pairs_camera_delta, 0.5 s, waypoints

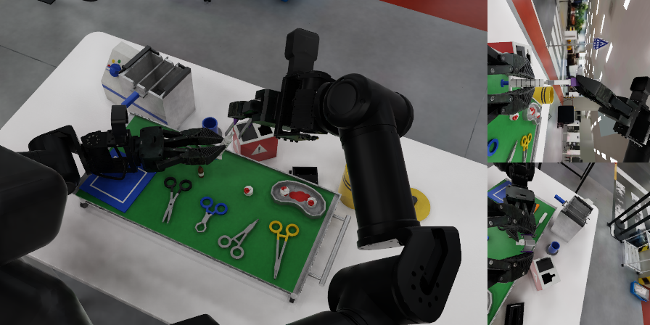R 2 -91 998, -40 -2 92, 90 17 40, 33. L -49 -37 1063, 100 -7 5, 9 83 -54, 15. Camera 1007, 0 -55 -83

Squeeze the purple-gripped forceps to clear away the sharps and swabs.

R: position x=-2 y=+2 z=+2 rotation rx=-0.1 ry=-0.2 rz=-0.2 grip=-33 | L: position x=+0 y=+0 z=+0 rotation rx=-0.1 ry=+0.0 rz=+0.0 grip=-15
